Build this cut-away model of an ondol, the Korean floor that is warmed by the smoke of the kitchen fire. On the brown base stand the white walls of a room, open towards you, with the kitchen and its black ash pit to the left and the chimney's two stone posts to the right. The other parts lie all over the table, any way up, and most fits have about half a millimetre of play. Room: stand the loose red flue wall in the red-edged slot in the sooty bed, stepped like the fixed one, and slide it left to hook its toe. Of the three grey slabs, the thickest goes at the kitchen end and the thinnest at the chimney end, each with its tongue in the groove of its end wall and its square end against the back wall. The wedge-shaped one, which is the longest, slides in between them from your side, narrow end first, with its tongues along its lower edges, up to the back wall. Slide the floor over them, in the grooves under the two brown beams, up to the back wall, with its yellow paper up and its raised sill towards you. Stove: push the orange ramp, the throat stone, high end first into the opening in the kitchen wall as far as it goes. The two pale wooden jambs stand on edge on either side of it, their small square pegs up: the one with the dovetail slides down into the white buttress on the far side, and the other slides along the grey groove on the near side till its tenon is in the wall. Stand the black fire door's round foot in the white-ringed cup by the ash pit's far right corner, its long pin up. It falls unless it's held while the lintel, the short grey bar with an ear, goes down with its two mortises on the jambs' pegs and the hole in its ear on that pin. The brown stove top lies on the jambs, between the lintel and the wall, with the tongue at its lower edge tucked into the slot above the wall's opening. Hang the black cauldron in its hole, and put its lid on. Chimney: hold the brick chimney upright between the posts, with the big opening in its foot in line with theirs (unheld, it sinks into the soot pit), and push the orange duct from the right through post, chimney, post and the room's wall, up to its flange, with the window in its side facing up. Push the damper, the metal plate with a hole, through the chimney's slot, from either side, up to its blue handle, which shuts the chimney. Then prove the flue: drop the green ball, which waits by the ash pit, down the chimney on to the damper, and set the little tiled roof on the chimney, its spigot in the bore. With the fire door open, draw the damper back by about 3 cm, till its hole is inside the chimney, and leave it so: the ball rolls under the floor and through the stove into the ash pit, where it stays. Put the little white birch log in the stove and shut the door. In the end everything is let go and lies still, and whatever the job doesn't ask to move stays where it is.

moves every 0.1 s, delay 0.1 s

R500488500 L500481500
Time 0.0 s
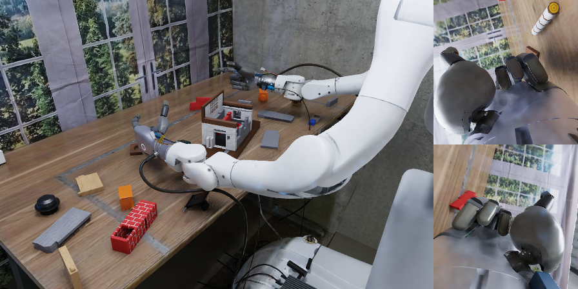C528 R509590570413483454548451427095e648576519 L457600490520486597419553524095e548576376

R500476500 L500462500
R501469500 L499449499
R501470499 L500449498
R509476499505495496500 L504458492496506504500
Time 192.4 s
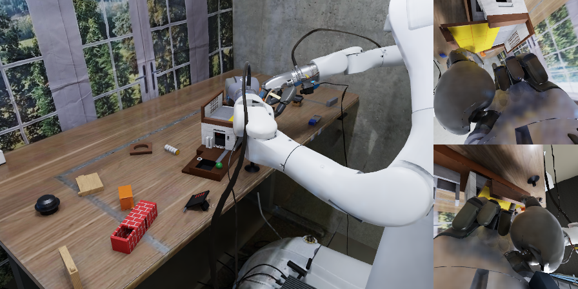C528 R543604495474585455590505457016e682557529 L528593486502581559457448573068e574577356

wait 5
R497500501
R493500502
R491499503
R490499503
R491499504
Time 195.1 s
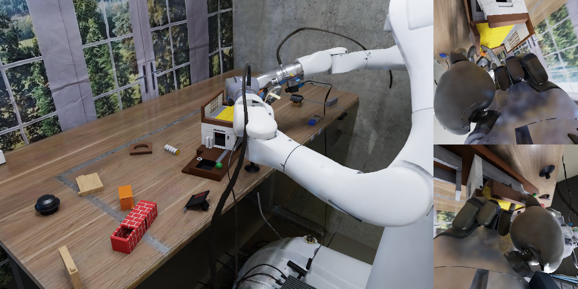C528 R532604500474585455590505457016e671563530 L528593486502581559457448573068e574577356

R493500503
R493499503
R495499502
R498499501
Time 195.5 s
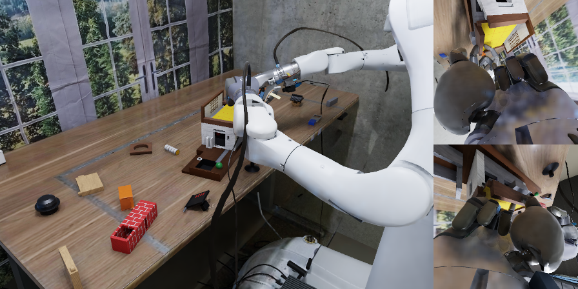C528 R530604501474585455590505457016e669563530 L528593486502581559457448573068e574577356

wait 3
R498500501
R496500501
R495500502
R495500502
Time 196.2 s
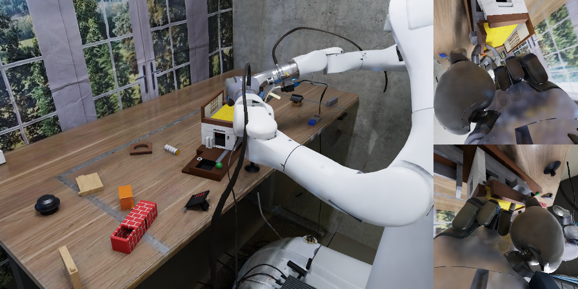C528 R529604501474585455590505457016e668564530 L528593486502581559457448573068e574577356

R495500502
R495500502
R495500502
R495500502
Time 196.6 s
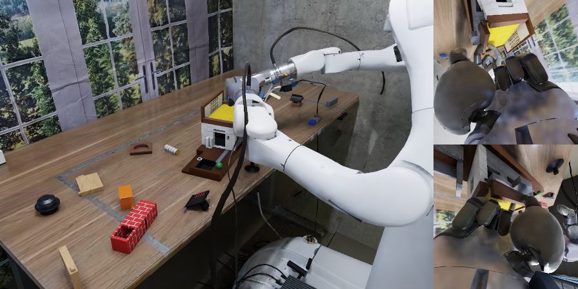C528 R527604502474585455590505457016e667564530 L528593486502581559457448573068e574577356

R497500501
hold
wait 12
R500500500
R500500500500500500512
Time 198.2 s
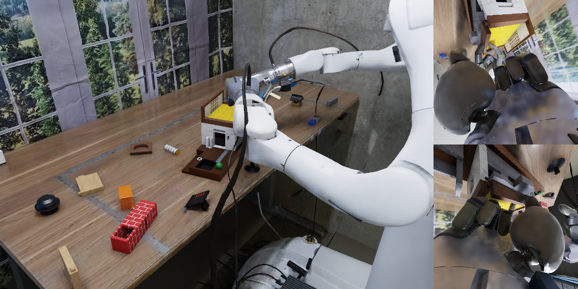C528 R526604502474586455590505457016e666564530 L528593486502581559457448573068e574577356

R500500500500500500512
R500500500500500500506
hold
hold
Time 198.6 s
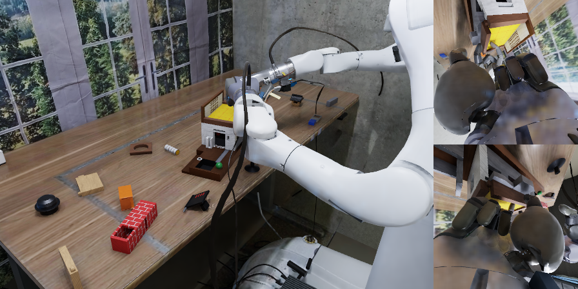C528 R526604502474586455590505457027e666564530 L528593486502581559457448573068e574577355

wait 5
R501498499 L488502490499496498500
R502497499 L477505481498491496500
R504496499 L472507477497488496500
R506496498 L473505476497488496500
R508494497 L473503475498488495500
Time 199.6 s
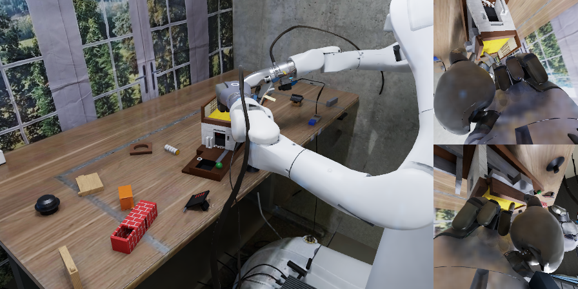C528 R527602502474586455590505457027e667564531 L519595478498583556444453568068e577576353

R508493497 L473503476498489496500
R509492496 L473504476497489496500
R511490496 L472503476497488495500
R512489495 L472502476498488496500
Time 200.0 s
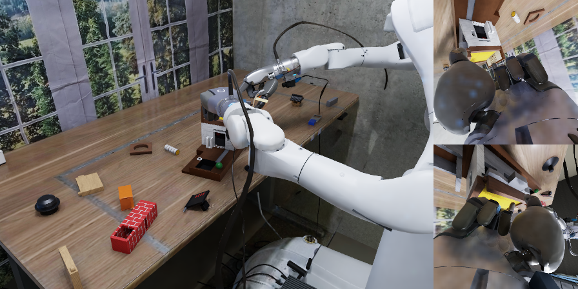C528 R530599500474585455590505457027e671561531 L507596469495585552430460559068e581575351

R515486501 L473502476498489496493
R519483506 L472503475498489495493
R520481510 L471502475498489496500
R521486517 L472502476498489496500
